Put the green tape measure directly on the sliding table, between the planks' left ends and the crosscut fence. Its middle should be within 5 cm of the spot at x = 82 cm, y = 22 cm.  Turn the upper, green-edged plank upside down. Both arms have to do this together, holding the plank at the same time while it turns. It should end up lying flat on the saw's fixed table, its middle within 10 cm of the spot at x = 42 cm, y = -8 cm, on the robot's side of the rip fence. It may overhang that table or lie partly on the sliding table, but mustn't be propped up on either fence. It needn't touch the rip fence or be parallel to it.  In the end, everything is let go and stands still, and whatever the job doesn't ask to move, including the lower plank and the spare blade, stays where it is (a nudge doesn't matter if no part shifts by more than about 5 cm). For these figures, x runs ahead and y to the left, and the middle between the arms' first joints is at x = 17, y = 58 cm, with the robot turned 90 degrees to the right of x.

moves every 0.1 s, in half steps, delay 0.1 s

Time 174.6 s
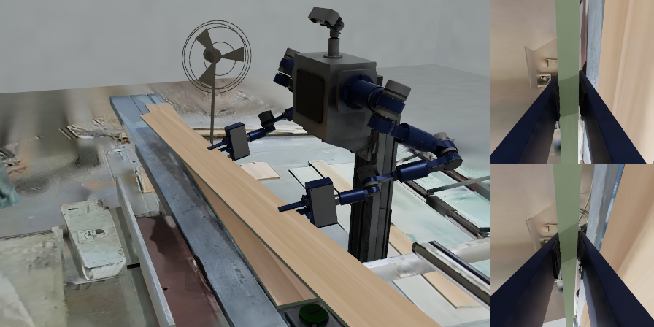C520 R456681795413518455517598506015e584638859 L523679632403518486518598505015e665641659

R467482438e442528507 L455484435499500502490
R467480435 L456482434
R468480434497500501490 L454480433497500501490
R469482435498500499490 L457480432498500499490
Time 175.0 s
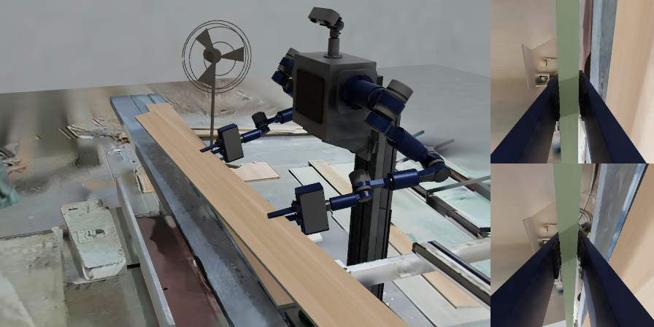C520 R449680783412520456519598507015e572645860 L514679619403520487520598506015e655650655

R470480433498500499490 L457480432e459542440
R469480432498500499490 L458480430500500500490e463538426
R469480432499500497490 L460478431498502499490
R470478430 L459476433497502501490
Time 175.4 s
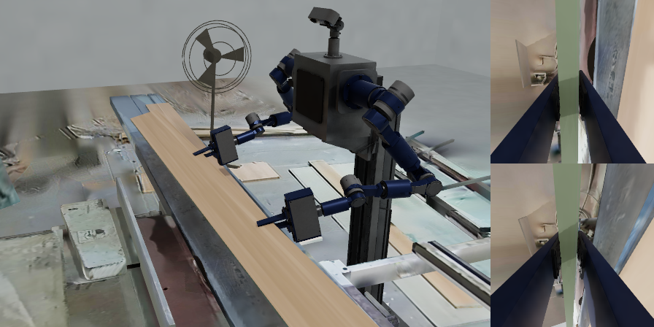C520 R442679769413524457522597509015e559653855 L506678605404524487523597507015e646659644

R471478431498498499490e459540445 L461478432498500499490
R471478431499500497490e458540437 L462478431498500499490
R471478429499500497490 L462476431500500500490
R472476427499498497490 L464476432501500498490
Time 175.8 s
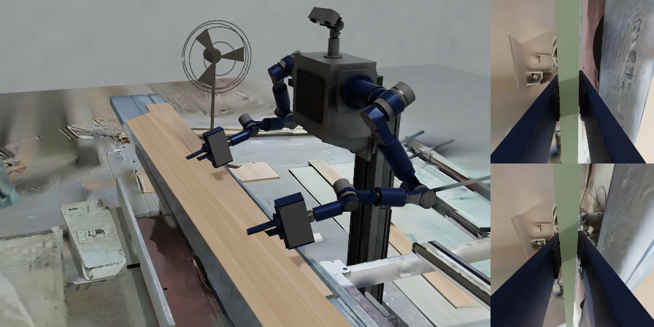C520 R437678755414528458527596510015e549660844 L498677590405528488527596509015e637663630

R471476429500500496490 L464476432499502497490
R472478430500500496490e462526419 L465476430499502497490e470488407
R473476428499500497490e467522415 L466476428499500497490
R473478428500500496490 L467476431499500497490
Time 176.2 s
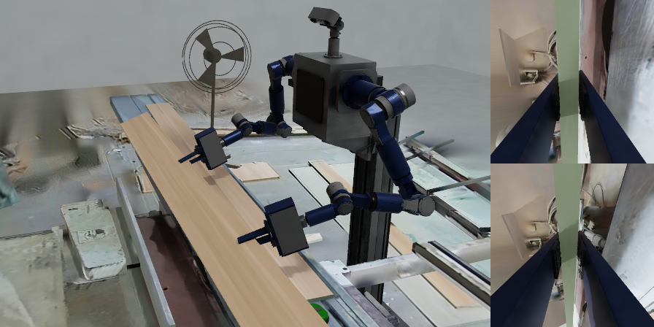C520 R431677741416534458532594512015e539666829 L492676575406534489532594511015e630662612

R472478427500498496490 L467476431501500498490
R472476427499500497490 L467476431499502497490
R473476428500500496490e476502408 L465474430500502496490e470454410
R473478428500500496490 L467476431500500496490
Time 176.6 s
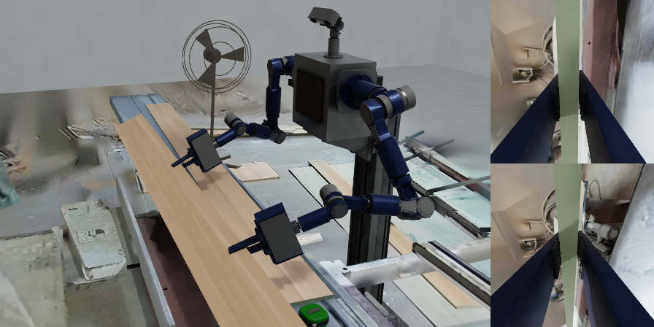C520 R426676726418540459537592514015e531668812 L486676560409539490538592513015e623656595

R472480430500500496490 L468480434500500496490
R474488435501498494490 L467488438501502494490
R476492439502498492490 L470492442502502492490
R476502446504500489490 L473500448502500492490
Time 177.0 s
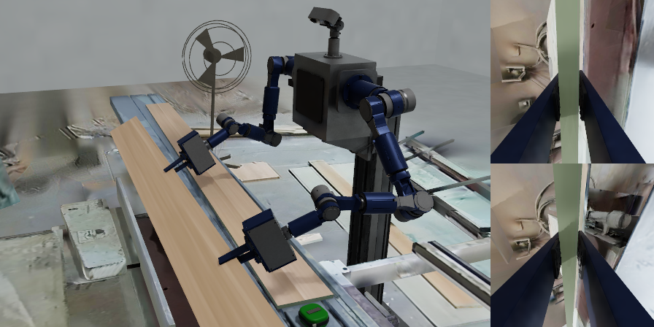C520 R421676712421547461544588516015e525666795 L480676546412546492545588515015e615646580

R478508452503500488490 L474510454503500490490
R481516458503500488490 L476516462503500488490e457458463
R482522464504500486490 L477518468504500486490e456462469
R484520472504498489490 L481518474503500490490
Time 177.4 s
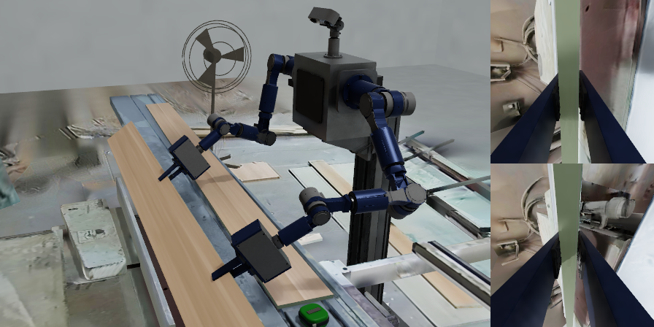C520 R417682704427558463554581520015e519661784 L477682538418557494555581519015e607638572

R487516476502498492490e490482466 L482516480502500492490
R490512482500500496490e499490474 L486512485
R492512486 L487508490500502500490
R494506491 L491506495
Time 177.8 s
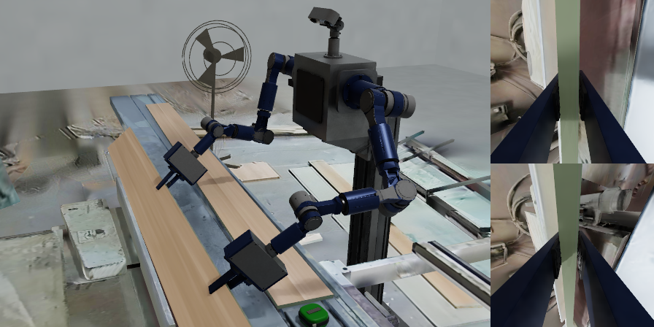C520 R416688700432564465560577523015e516658779 L476689534422563495561577521015e600635570

R496504495 L492504498
R494504494 L491506499
R493506496 L492506498
R496504495 L494502499
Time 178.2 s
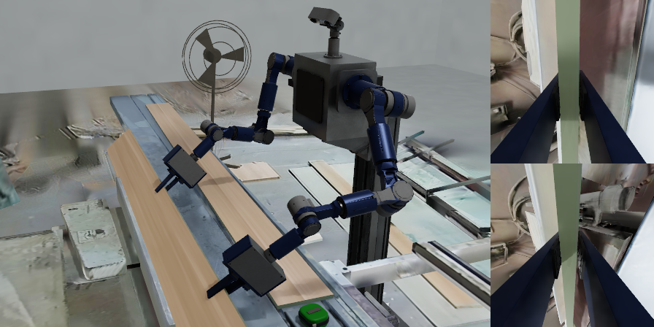C520 R415690699431563465559578522015e517658778 L475691533422562496560577521015e598636570

R498502496 L496500500
L496498500
R499496497 L496494500
R499496497 L497494501
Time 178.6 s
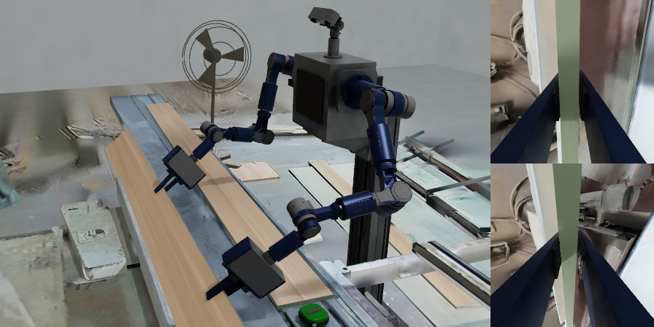C520 R414690699430562464558579522015e517658779 L474692533421561495559578521015e598636571

L497494501
L497494501
L497494501
L497496501
hold
R502504501501500498533 L500502500500500500533
R504510500502500497533 L502510501501500498533
R508520502501500494516 L506520501503498495516
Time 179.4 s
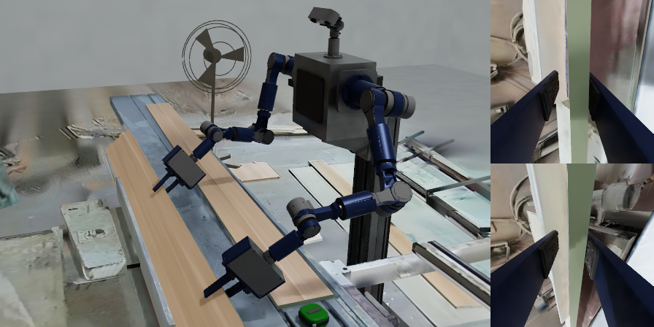C520 R415691699430562464559578522039e517658779 L474692533421562495560578520039e598636571

R510528503502500492500 L506526501502498492500
R508532502502500492500 L503530502505500491500
R508532502502498492500 L504530500505500491500
R505530503504498493500 L500528500504498493500
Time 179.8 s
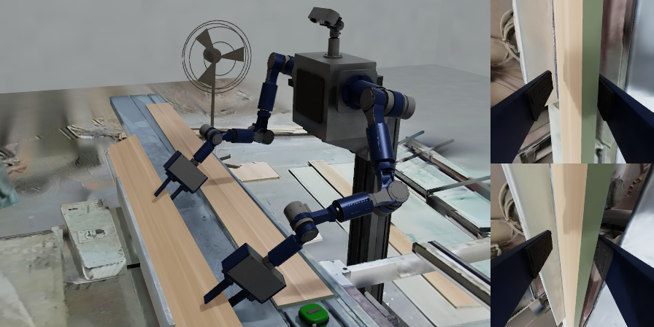C520 R417698699435567465563574523047e516658778 L476698534425566497564574521048e595636571

R503530502504500493500 L497528501504498493500
R502526501502500492500 L498528499504498493500
R500524500502500492500 L497524498504498493500
R498516499e500494488 L494514499
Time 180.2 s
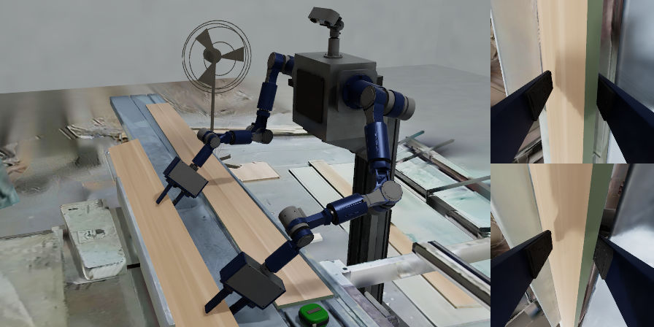C520 R419705700439572466568569525047e515657778 L476705534430571499569569523049e592636571

R498508499 L492506498501500498500
R500500500 L500500500
R500500500 L500500500500500500500
L505488491
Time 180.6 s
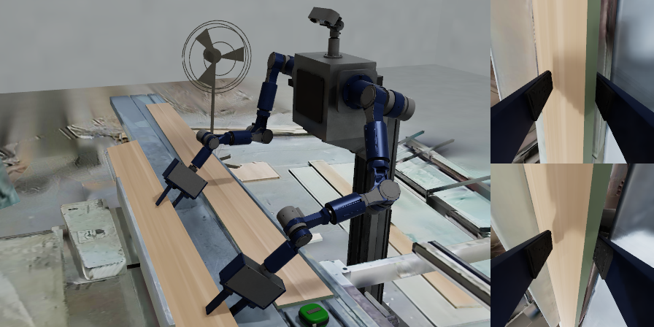C520 R418706699440573466569568525047e515657777 L477706535431573500571566524048e591635571

L515496509
L514502504
L507506500
L503506499
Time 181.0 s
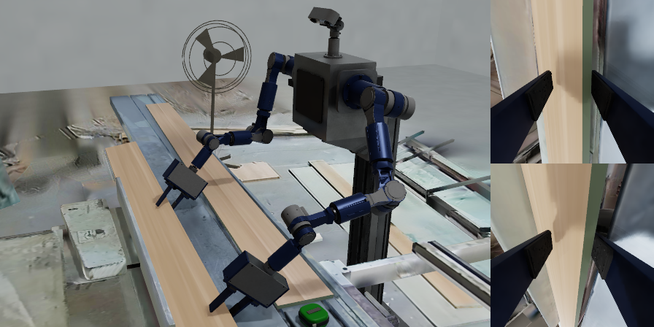C520 R419706699440573467569568526047e516657777 L479705536431572500570567523048e594636571

L502504501
hold
L503504499
R508500502 L511504502
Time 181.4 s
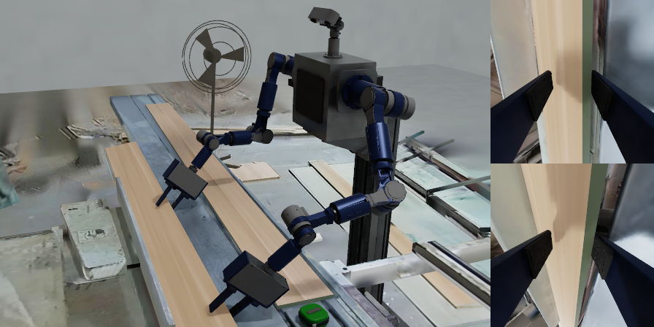C520 R419706699440573467569568526047e516657777 L479705536431572500570567523048e595636571

R516500505 L516502505
R528498512 L530500511
R538496514 L542496516
R554452519 L557454518
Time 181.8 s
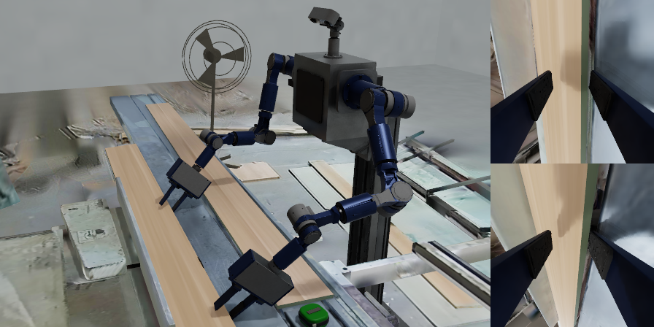C520 R422705701439572466568569525047e519659778 L483704538430571500569568523048e601635570

R567408524 L568414522
R559416522 L561418518
R545430518e534502483 L549436511
R530452511e526498481 L533460511
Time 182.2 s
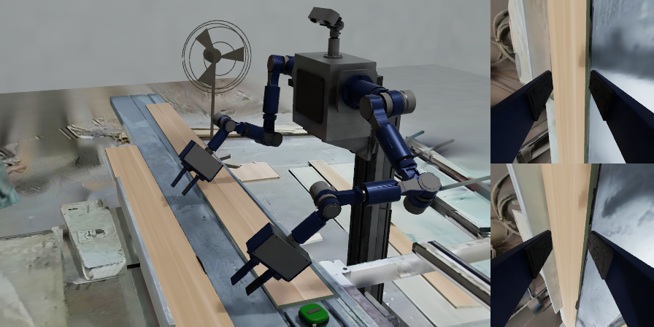C520 R433689704439571466567570524047e526662780 L493688540429571499569569523048e615629566

R520470505 L521478508
R511488504 L512492503
R503500502 L506502501
hold
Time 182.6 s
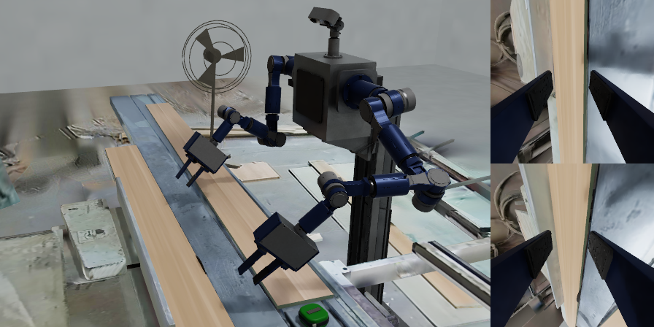C520 R437681706439571466567570524047e529662777 L498682542430571499569568523048e620626566

R502504501
R502504501
hold
hold
